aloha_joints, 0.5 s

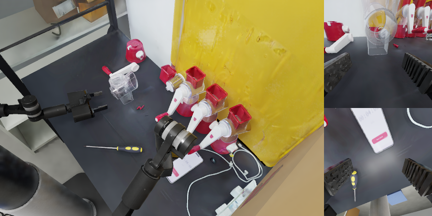R joints -72 86 84 -109 7 126 42, 449 -288 117, 0 -1 -100, -57 -82 1, 80. L joints -61 -95 126 -106 -86 -16 103, 446 139 41, 94 -30 -16, -30 -95 2, 80. Camera 253 -499 947, 35 40 -85, 75 -66 1
[-1.069, -1.663, 2.203, -1.846, -1.496, -0.274, 1.797, 1.00, -1.264, 1.498, 1.475, -1.907, 0.113, 2.199, 0.735, 1.00]

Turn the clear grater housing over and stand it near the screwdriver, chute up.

[-1.104, -1.698, 2.366, -1.805, -1.456, -0.585, 1.810, 1.00, -1.264, 1.498, 1.475, -1.907, 0.113, 2.199, 0.735, 1.00]
